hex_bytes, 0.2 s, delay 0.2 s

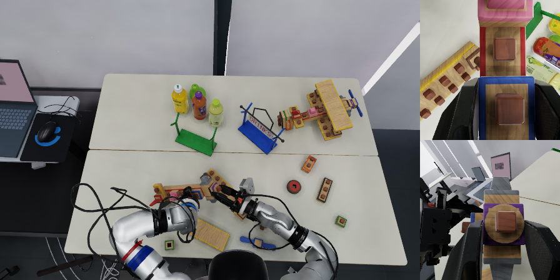R 10 861 249, -88 2 48, 42 51 75, 31. L -80 907 254, -1 72 70, -35 -66 67, 31. Camera 1048, -1 90 44, 100 2 0

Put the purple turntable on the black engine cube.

7FA7FD8008027F4809C0E80080080080180480BCBB
